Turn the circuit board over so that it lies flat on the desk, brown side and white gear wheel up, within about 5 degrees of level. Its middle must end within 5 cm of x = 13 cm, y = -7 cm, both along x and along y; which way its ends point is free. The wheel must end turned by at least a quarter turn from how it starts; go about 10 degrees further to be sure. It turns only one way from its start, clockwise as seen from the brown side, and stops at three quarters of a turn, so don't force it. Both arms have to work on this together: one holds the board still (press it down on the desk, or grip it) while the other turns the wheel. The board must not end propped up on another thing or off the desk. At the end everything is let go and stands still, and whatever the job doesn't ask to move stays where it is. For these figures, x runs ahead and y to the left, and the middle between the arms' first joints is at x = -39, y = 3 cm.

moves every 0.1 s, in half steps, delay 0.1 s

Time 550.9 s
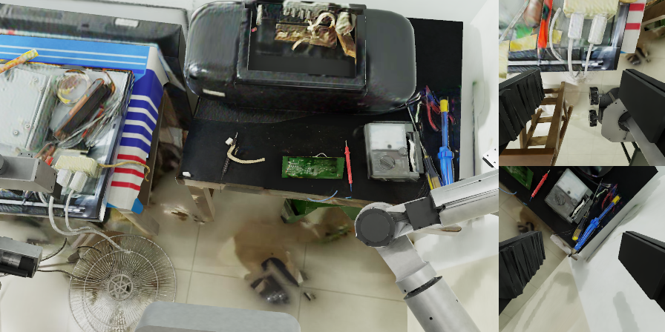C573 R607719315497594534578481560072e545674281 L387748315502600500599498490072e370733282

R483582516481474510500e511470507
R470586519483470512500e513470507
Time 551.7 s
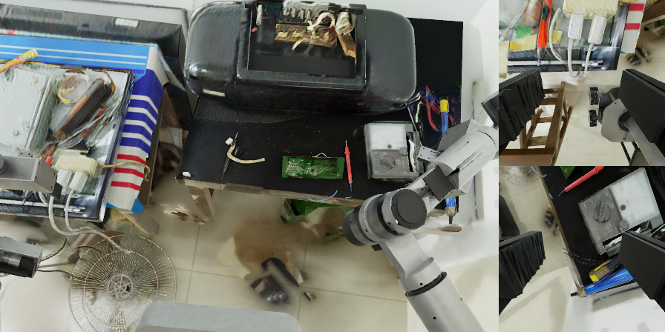C573 R587756326474596508542503591072e549662284 L387748315502600500599498490072e370733282

R396546530506466516500e511484505
R398536528509468513500e506484503
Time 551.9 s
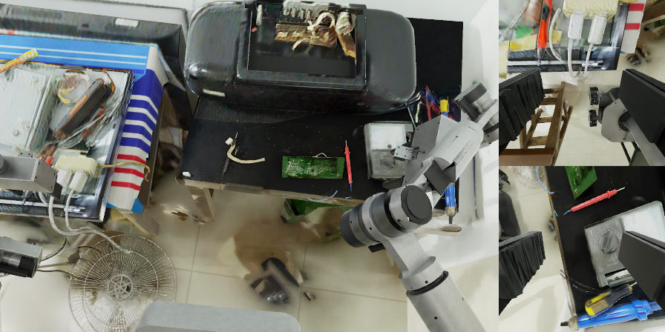C573 R576762330468595506529504596072e551661284 L387748315502600500599498490072e370733282

R402526526509472513500e506488501
R412518521507476511500e506490503
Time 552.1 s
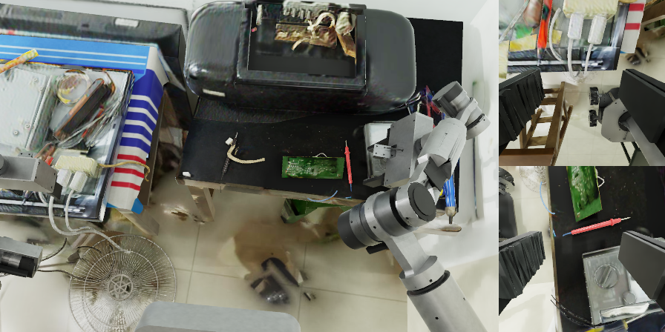C573 R565765333463593506518501598072e551659285 L387748315502600500599498490072e370733282

R427510517507482509500e504492502
R447504511507486507500e502494502
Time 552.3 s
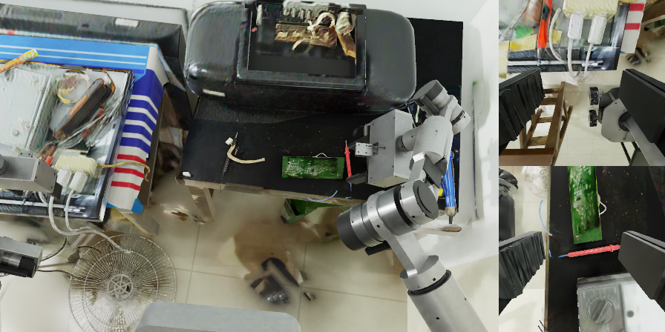C573 R556767335459591505510499599072e552658285 L387748315502600500599498490072e370733282

R470502505504492504500e502496500
R490500501e502498500
